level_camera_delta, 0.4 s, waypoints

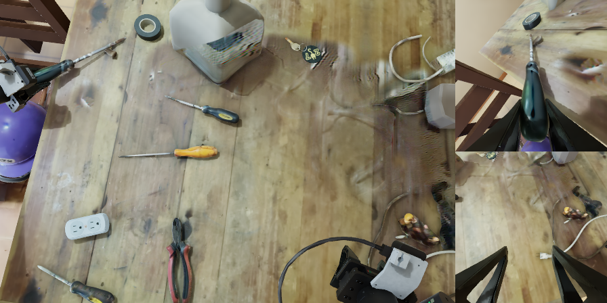R 272 571 -79, 22 80 56, 93 0 -37, 67. L -439 707 334, 55 57 61, 49 37 -79, 36. Camera 744, 4 98 21, 100 -4 0

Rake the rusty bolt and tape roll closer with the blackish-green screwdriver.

R500500500499500500501 L516504459495525500464
